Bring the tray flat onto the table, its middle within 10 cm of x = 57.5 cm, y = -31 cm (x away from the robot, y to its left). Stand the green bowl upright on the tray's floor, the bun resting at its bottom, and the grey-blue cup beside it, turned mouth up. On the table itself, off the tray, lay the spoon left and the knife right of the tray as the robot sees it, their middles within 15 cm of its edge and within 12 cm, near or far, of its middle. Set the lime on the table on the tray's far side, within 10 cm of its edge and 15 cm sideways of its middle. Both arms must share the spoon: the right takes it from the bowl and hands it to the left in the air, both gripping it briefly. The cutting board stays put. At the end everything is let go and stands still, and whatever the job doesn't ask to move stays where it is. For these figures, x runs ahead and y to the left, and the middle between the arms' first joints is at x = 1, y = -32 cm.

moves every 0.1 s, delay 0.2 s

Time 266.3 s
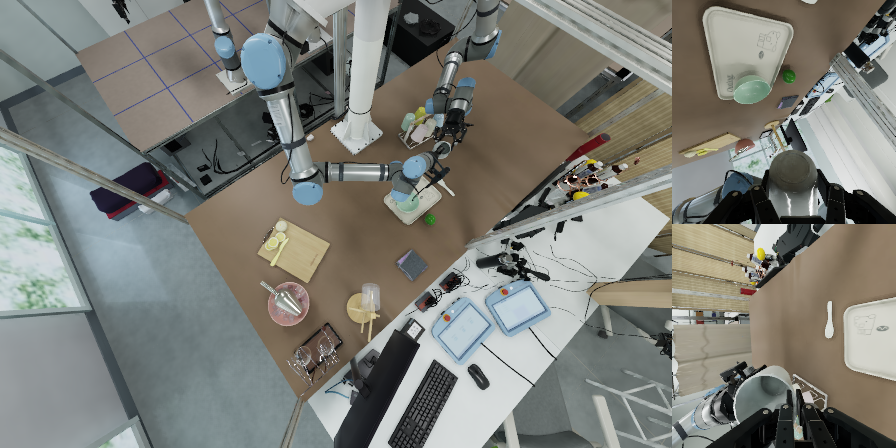C573 R619722408560557557453582468009 L627722414469534411581460456064

L500499500500500500525
L500499500500500500525
L500499500500500500525
R499501500501500501493 L502497505500500500520
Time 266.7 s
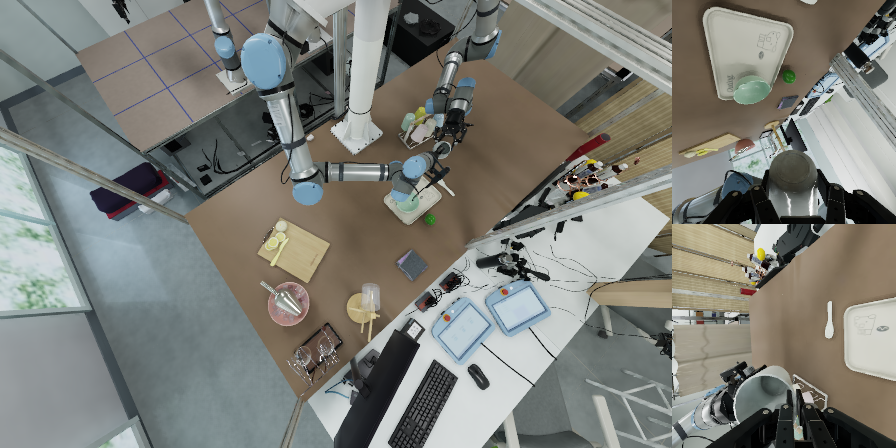C573 R619722408560557557453582468008 L627722414469534411581460457066

R499500499500500500493 L504495510
R499500500500500500493 L509489523
L513483535
R501507498498500503493 L518472550
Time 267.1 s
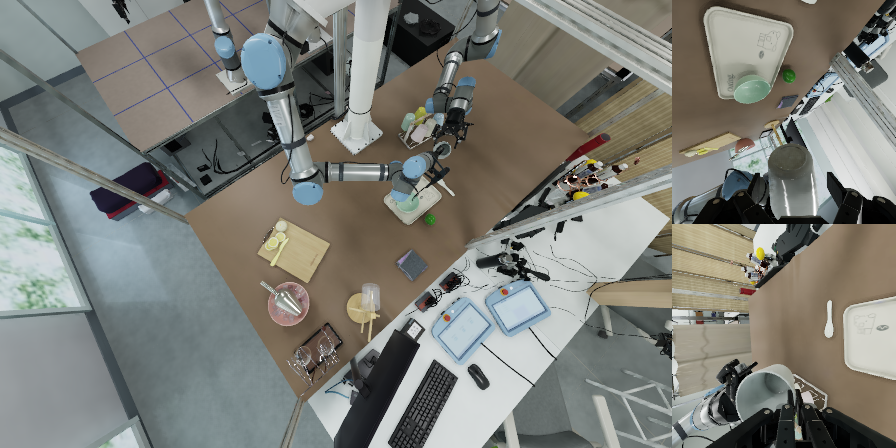C573 R619722408560557557453582468007 L627721416469534411581460456088

R502513496495500505493 L522463561
R503531491489500512493 L525453568
R505546488483499517493 L526446571
R505564484476499525493 L524446566
